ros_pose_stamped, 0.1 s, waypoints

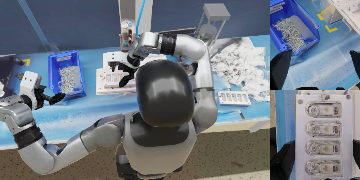R 232 107 182, -4 46 -89, 100 2 -3, 72. L 166 348 210, 70 -39 -60, -46 -89 4, 81. Camera -185 74 740, 54 -3 -84, -6 -100 0
right_pose: {position: {x: 0.2321, y: 0.1065, z: 0.1818}, orientation: {x: -0.681, y: -0.693, z: -0.154, w: 0.181}}
right_gripper: {position: 0.0724}
left_pose: {position: {x: 0.1662, y: 0.3479, z: 0.2099}, orientation: {x: 0.872, y: -0.202, z: 0.429, w: 0.121}}
left_gripper: {position: 0.0814}

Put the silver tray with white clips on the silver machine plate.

right_pose: {position: {x: 0.2382, y: 0.1237, z: 0.1840}, orientation: {x: -0.677, y: -0.691, z: -0.176, w: 0.184}}
right_gripper: {position: 0.0550}
left_pose: {position: {x: 0.1662, y: 0.3478, z: 0.2099}, orientation: {x: 0.872, y: -0.202, z: 0.429, w: 0.121}}
